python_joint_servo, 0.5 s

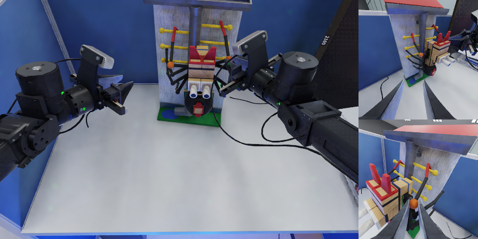R joints 11 90 74 13 -17 -13, 503 -146 336, 87 49 -10, 49 -85 19, 18. L joints -18 85 73 -2 23 8, 435 112 328, 74 -64 -21, -66 -75 1, 36. Camera -2 2 703, 65 -3 -76, -3 -100 1
right.servo_j([0.187, 1.575, 1.294, 0.234, -0.291, -0.229])
right.gripper.move(0.018)
left.servo_j([-0.320, 1.478, 1.270, -0.032, 0.398, 0.131])
left.gripper.move(0.036)

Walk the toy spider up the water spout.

right.servo_j([0.171, 1.497, 1.218, 0.230, -0.309, -0.223])
right.gripper.move(0.036)
